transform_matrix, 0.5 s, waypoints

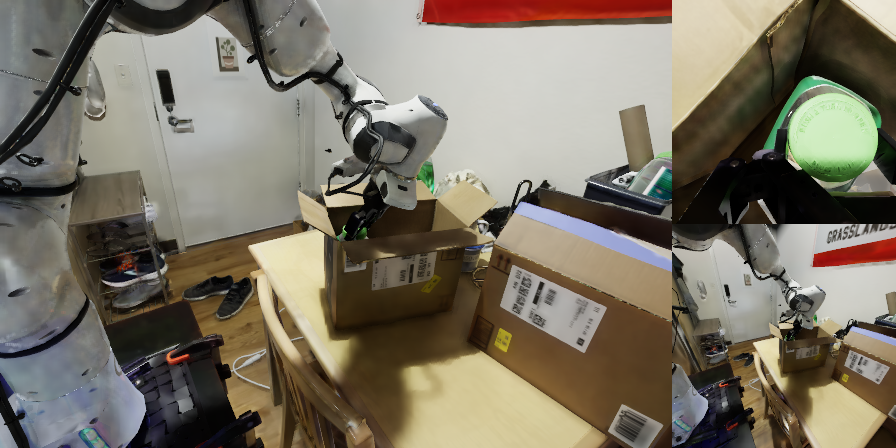R 572 86 189, -14 40 -91, 95 33 0, 58. Camera 120 -470 602, 51 72 -48, 83 -56 3
matrix: -0.296 0.945 -0.139 0.572 0.859 0.327 0.395 0.086 0.419 -0.002 -0.908 0.189; gripper: 0.058

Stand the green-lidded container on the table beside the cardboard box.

matrix: -0.298 0.944 -0.143 0.564 0.856 0.331 0.398 0.083 0.423 -0.004 -0.906 0.233; gripper: 0.018
